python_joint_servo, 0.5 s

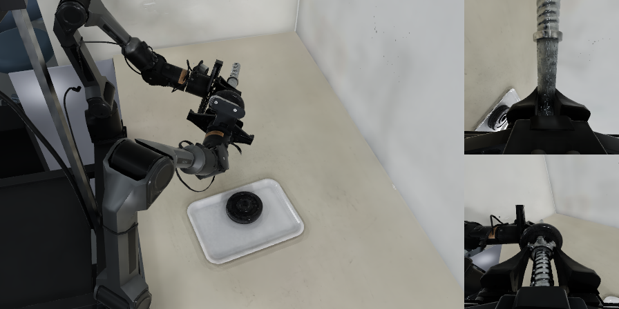R joints 45 104 -54 -39 -41 48, 300 106 218, 36 90 -23, 84 -42 -34, 46. L joints -11 81 -20 16 -40 -112, 347 191 192, 88 -36 -31, 37 9 93, 22. Camera 98 -745 994, 17 66 -73, 97 -25 0
right.servo_j([0.780, 1.809, -0.939, -0.679, -0.714, 0.831])
right.gripper.move(0.046)
left.servo_j([-0.200, 1.416, -0.347, 0.279, -0.697, -1.955])
left.gripper.move(0.022)

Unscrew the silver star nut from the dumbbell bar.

right.servo_j([0.777, 1.819, -0.928, -0.657, -0.745, -0.442])
right.gripper.move(0.040)
left.servo_j([-0.199, 1.414, -0.351, 0.288, -0.686, -1.955])
left.gripper.move(0.000)
